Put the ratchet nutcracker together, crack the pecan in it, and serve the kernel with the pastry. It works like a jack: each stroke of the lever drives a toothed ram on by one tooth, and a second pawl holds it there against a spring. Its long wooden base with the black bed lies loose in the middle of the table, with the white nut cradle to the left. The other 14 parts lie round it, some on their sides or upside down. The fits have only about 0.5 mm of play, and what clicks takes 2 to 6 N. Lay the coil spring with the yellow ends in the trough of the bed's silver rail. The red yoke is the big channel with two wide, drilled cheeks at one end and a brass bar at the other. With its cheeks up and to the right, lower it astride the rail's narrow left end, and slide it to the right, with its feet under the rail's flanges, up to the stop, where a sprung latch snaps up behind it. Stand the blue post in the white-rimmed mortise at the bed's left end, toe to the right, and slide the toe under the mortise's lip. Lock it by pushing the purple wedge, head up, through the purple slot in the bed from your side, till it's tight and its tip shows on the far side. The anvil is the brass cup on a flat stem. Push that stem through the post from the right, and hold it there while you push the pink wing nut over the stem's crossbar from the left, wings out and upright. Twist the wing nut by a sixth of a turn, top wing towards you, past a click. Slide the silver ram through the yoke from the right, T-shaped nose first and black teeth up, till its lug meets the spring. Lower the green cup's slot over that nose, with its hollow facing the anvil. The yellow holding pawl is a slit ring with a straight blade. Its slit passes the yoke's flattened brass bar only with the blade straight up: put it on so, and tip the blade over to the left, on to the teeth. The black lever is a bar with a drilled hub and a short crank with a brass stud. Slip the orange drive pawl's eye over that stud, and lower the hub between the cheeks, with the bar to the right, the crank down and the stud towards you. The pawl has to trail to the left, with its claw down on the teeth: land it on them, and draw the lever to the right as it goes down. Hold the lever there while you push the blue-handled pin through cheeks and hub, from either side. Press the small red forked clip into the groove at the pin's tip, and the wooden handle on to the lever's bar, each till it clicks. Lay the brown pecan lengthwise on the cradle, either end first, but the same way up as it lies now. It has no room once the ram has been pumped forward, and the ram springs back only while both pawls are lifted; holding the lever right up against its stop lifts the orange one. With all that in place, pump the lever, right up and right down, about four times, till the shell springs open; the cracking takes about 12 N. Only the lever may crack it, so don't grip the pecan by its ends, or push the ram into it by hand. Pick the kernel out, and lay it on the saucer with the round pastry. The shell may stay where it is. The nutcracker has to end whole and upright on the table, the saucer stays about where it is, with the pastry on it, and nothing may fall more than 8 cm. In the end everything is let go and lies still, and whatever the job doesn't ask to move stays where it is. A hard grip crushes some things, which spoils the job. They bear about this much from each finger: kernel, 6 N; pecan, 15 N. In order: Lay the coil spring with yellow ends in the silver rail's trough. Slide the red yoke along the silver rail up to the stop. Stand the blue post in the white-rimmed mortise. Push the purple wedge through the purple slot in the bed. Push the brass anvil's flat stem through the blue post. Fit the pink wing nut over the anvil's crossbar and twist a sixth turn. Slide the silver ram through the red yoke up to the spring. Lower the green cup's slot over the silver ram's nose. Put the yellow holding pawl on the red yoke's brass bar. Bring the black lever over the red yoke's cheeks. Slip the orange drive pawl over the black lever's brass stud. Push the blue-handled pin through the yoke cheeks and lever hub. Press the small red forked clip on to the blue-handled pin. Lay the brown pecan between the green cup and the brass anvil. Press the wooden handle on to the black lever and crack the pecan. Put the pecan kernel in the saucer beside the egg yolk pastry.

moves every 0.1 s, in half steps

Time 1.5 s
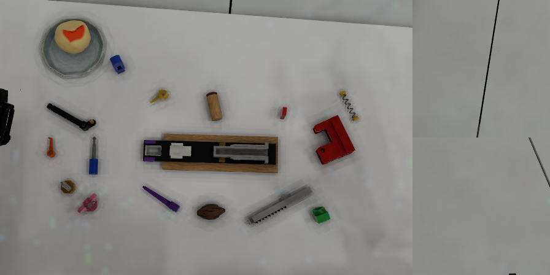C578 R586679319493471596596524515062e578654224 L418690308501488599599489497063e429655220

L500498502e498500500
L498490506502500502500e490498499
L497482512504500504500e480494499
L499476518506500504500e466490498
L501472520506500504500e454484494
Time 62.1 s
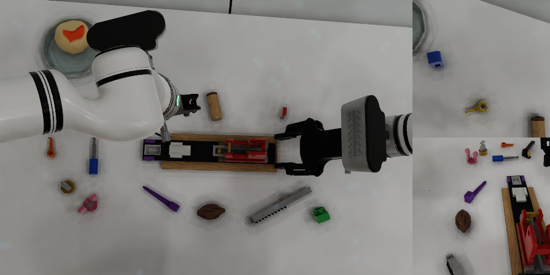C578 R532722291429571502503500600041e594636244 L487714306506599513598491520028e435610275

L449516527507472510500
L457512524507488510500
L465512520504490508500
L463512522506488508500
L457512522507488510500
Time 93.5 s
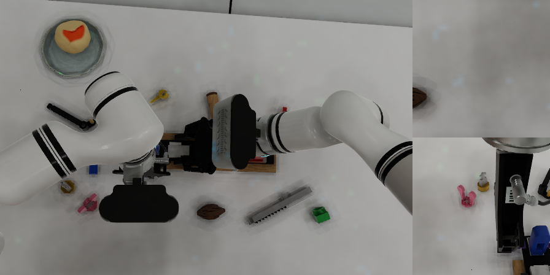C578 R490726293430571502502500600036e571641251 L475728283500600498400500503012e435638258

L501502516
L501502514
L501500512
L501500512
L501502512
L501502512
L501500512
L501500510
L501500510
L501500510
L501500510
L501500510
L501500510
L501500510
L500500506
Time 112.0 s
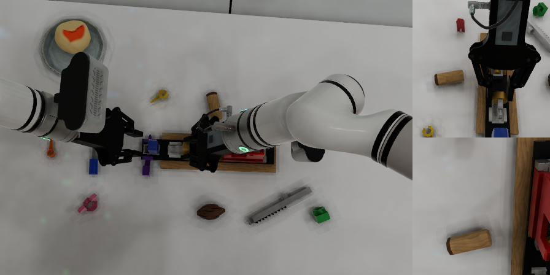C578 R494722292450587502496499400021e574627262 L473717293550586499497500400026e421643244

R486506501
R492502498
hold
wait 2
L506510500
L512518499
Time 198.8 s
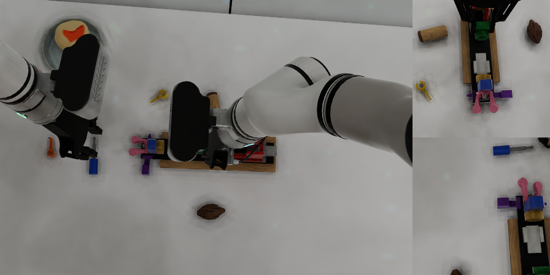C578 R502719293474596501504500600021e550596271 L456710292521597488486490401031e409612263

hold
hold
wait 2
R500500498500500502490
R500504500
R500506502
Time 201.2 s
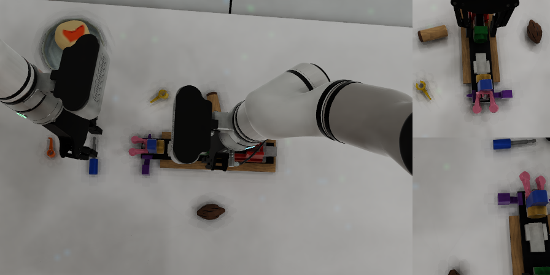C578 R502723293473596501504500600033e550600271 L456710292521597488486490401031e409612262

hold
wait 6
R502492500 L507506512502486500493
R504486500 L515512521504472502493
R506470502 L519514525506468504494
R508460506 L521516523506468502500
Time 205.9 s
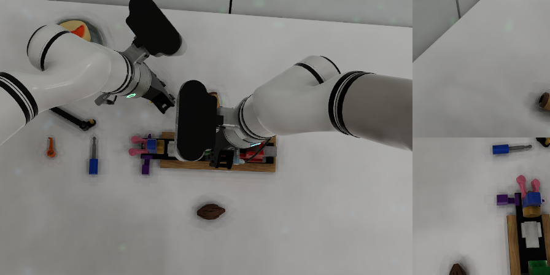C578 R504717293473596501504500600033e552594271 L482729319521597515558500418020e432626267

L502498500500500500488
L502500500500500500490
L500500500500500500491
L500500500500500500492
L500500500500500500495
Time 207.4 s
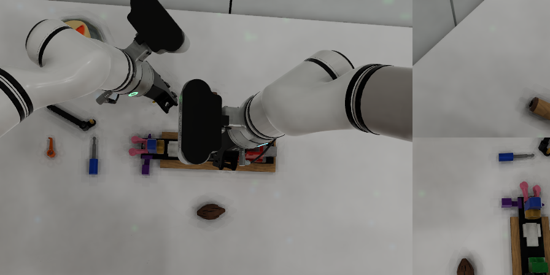C578 R504707291472596502501498600024e555585271 L484724318522597514559498419014e430624267

R499414514510492505490 L506470496490480493500
R502426508508492504494 L513476489490480493500
R506428506514484505500 L517476489485478491500
R508428508520476509500 L521476487483474489500
R510448505523474511500 L523476485481472489500
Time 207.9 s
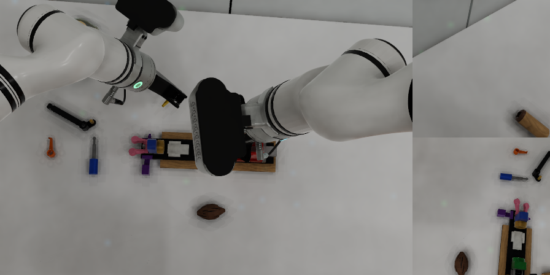C578 R506689292466594509486486598017e562570267 L488718315528596507574483435014e429622268

R509464510525476511500 L525474483480472491500
R512480503524476509500 L523474485480470491500
R514488503524476509500 L525474485480472491500
R514492503524476509500 L521476483478472491500
R514496503526478509500 L523474485478472491500
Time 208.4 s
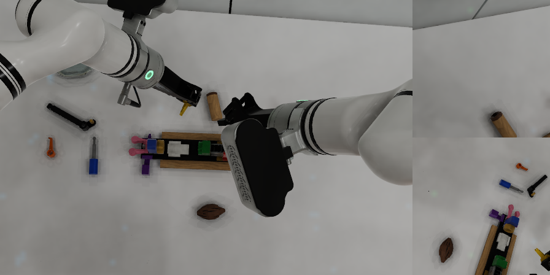C578 R509685293455587520468463587017e570566265 L494712311536593497586466462014e430621269

R512498501526478507500 L525476483478474493500
R510500499526476507500 L527476483478474493500
R508498502528476507500 L527474481478474493500
R512502499526478505500e478510507 L525474481476472493500
R508504496526480505500e479520511 L525474483476474495500
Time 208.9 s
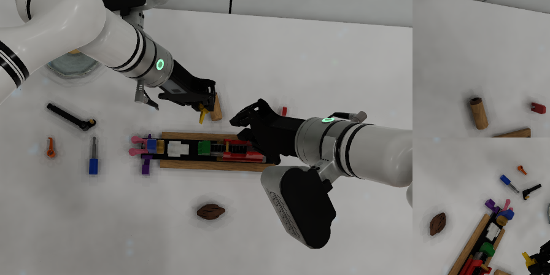C578 R513685294446578531454442567017e570568266 L501705306543589488590456494014e432620271

R502504494528476505500 L525476485476474495500
R508516494524482503500 L527476485478478495500e516504501
R510522495520486503500 L521482485480482497500
R506522494516490503500 L515488485484486499500
R504514496508494502500 L510492491490492501500
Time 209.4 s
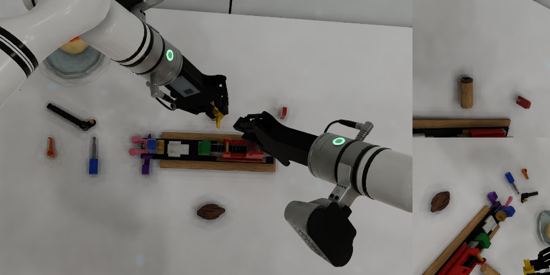C578 R514688293440570538447429547017e570576269 L506701303548586481588455517014e436620271

R500506496 L508490496492492500500
L510490493492490498500
L512488491490492499500
L510490493490490499500
L512490493490490499500
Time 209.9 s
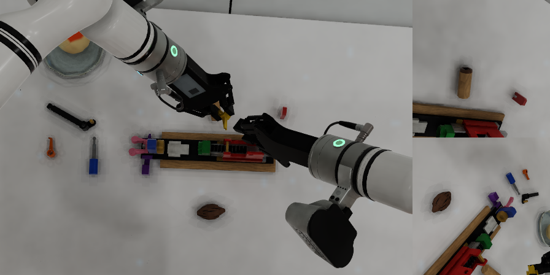C578 R514688293439570538447429547017e570577269 L508699302550584478585456528014e437619272

L508492494494494498500
L502496496
hold
hold
hold
R492512504
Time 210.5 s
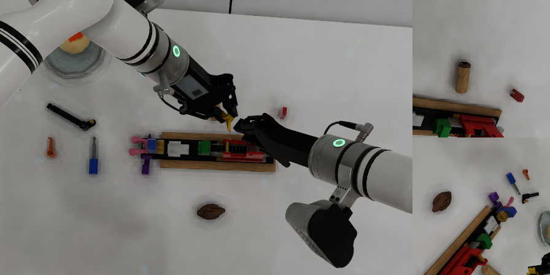C578 R514688293439570538447429547017e570578270 L509698301551583477585456530014e437619272

R484522509502500500500
R484520507
R486516505
R488514507
R488514505
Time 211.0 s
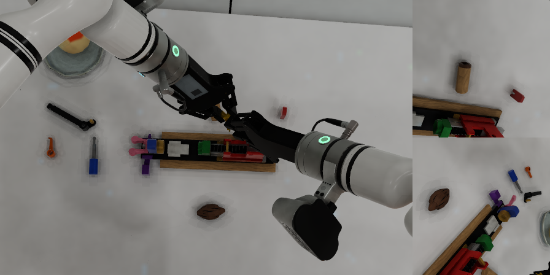C578 R511693295439570538447429546017e567582271 L509698301551583477585456530014e437619272

R490512505
R492506502
R494508502
R492510504
R492508504
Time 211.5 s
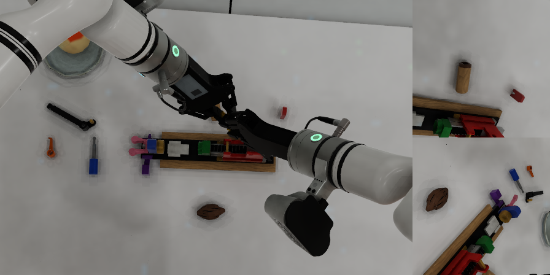C578 R509695296439570538447429546017e565584271 L509698301551583477585456530014e437619272

R494504500
hold
R500500500500500500494
R500498502500500500494
R500498502500500500491
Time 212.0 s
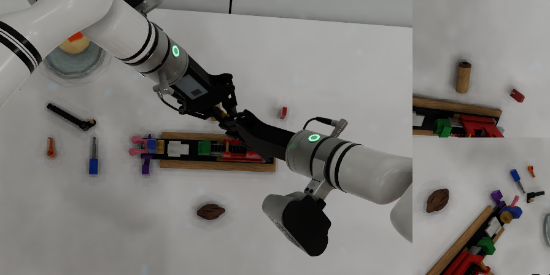C578 R509696296440570538447429546011e565585271 L509698301551583477585456530014e437619272

R498498502500500500493
R498498502502500500494
R498498502502500500495
R498498502500500500495
R500498500500500500504
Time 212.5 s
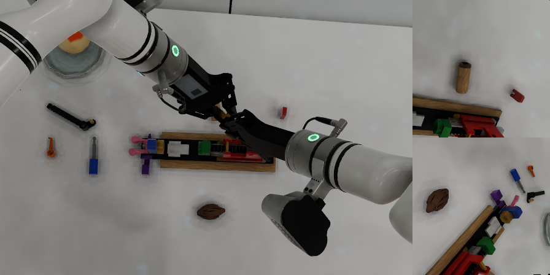C578 R509696296440570538447429546009e565585271 L509698301551583477585456530014e437619272

hold
hold
hold
hold
L500500500500500500514
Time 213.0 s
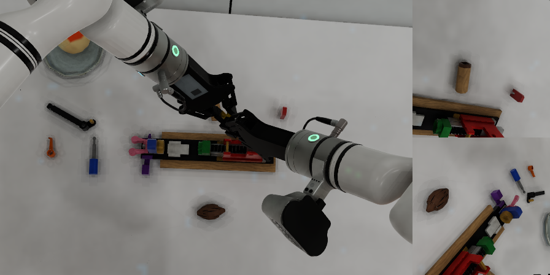C578 R509695296440570538447429546008e565585271 L509698301551583477585456530016e437619272

L500500500500500500506
hold
hold
hold
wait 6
R500502500e522504499
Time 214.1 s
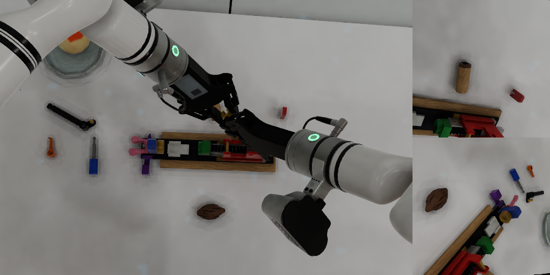C578 R508695296440570538446429546008e565585271 L509698301551583477585456530021e437619272

Re558512495
R504500504e566512493
R506500504e538508494
hold
R496498500
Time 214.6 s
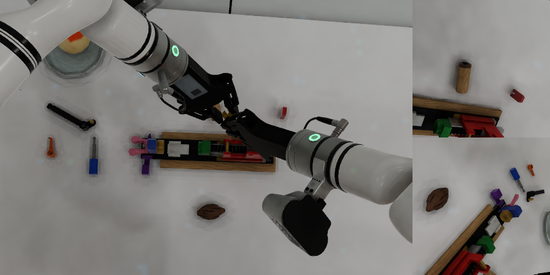C578 R509695296440570538447429546007e572586271 L509698301551583477585456530021e437619272

R496498500
hold
hold
hold
hold
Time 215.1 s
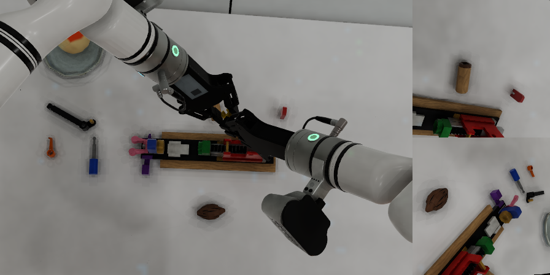C578 R509695297440570538447429546007e575586270 L509698301551583477585456530021e437619272

hold
hold
Re532510494
Re557520487
R506502500e555522487
R504502498
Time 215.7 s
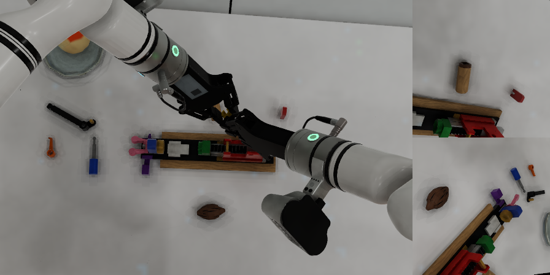C578 R509695297440570538446429546007e581589269 L509698301551583477585456530021e437619272

hold
hold
hold
hold
hold
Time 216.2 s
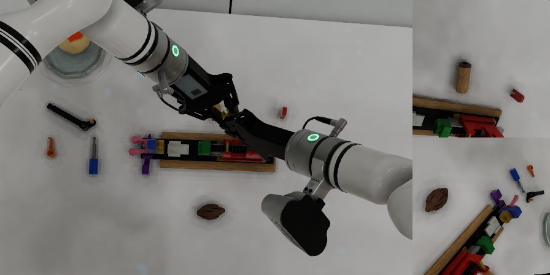C578 R509695297440570538447429546007e583589269 L509698301551583477585456530021e437619272

hold
hold
hold
hold
L494490502
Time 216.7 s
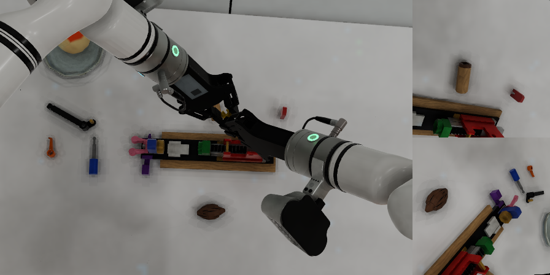C578 R509695296440570538447429546007e583590268 L509698301551583477585456530021e436619272

L488480507
L475462513
L467448516
L477464513
L490488507
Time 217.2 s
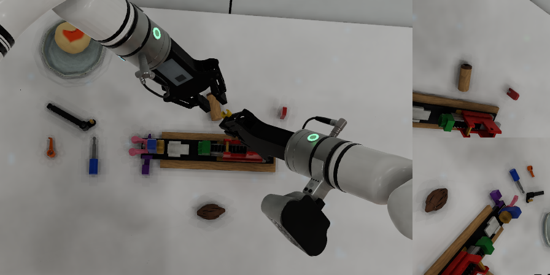C578 R508695296440570538447429546007e584590268 L504690303551583478584456531021e433615273

hold
hold
R500506498486506507500
R500510496475514511500
R508514500471518512500
R506514496469516512500
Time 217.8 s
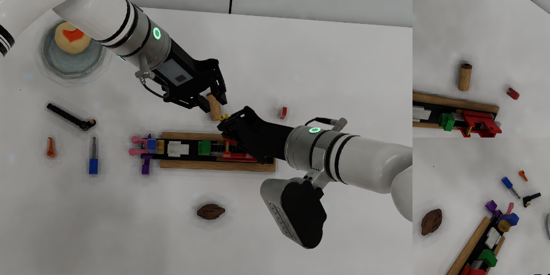C578 R508697296437571531458435563007e589593266 L504690303551583477584456531021e433615273

R508516498469516512500
R508518494468518510500
R508518492468518508500e529538478
R504516492468518510500
R502516492466518510500
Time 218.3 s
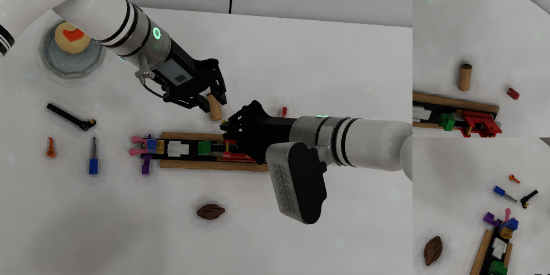C578 R509699295435573522475452584007e598602260 L504690303551583477585456531021e433615273

R501518488464518508500
R497514490466518508500
R497514490466518508500
R500514492466518508500
R498514492466518508500
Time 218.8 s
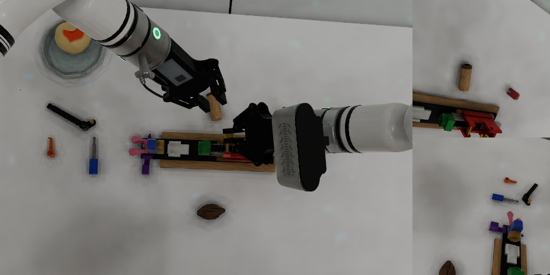C578 R509703294432573511492478597007e598609259 L504690303551583477585456531021e433615273

R496516492464518508500
R495516490464518506500
R496516492478510503500
R494514494492502502500
R496514496496502502500
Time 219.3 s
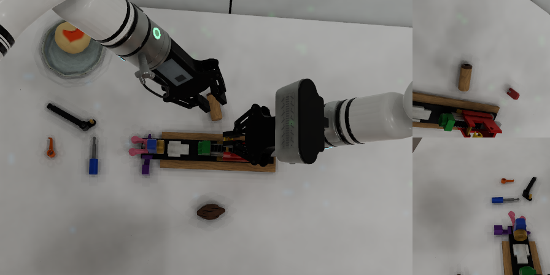C578 R509706293431572504503497600007e595613259 L504690303551583477585456531021e433615273

R498516496494502500500
R498516496494502500500
R496510498
R496504496
hold
